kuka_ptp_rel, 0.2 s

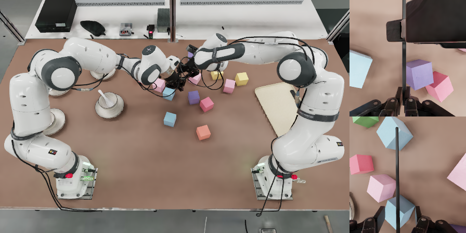R joints 3 36 36 -107 16 155 16, 539 -50 129, -1 54 -84, 1 -84 -54, 50. L joints -18 36 -34 -108 2 159 -45, 446 -46 129, 0 -45 -89, 1 -89 45, 5. Camera -242 -7 1119, 45 0 -89, 0 -100 0

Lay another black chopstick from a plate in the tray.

R: PTP_REL {A1 -0.12, A2 0.02, A3 0.12, A4 -0.05, A5 0.11, A6 0.01, A7 -0.13}
R: GRIP(46.2)
L: PTP_REL {A1 0.00, A2 0.00, A3 0.00, A4 0.00, A5 -0.12, A6 0.00, A7 0.11}
L: GRIP(0.1)
